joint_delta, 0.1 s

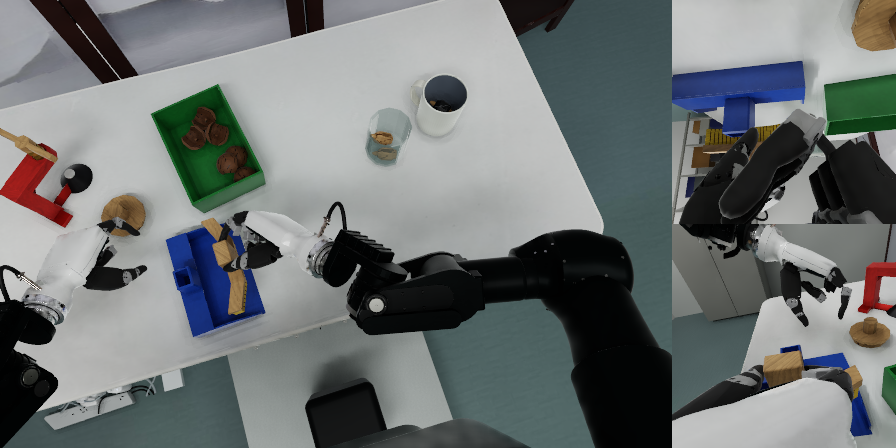R joints 53 -7 14 93 -57 -28 -36, 371 112 139, -12 93 -34, 98 5 -21, 37, tips -18 136 187, -13 184 188, -25 143 149, -46 147 143, -68 151 138. L joints -69 60 15 -97 63 17 9, 424 249 101, 3 -72 -70, 100 0 6, 50, tips 44 109 189, 43 193 192, 49 130 148, 69 135 140, 89 138 129. Camera 191 -17 810, 26 -7 -96, -26 -96 0

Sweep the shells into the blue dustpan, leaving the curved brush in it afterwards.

R519556502451502501496476t500499500i500500500 L513415483729516430368499t500500500i500499500
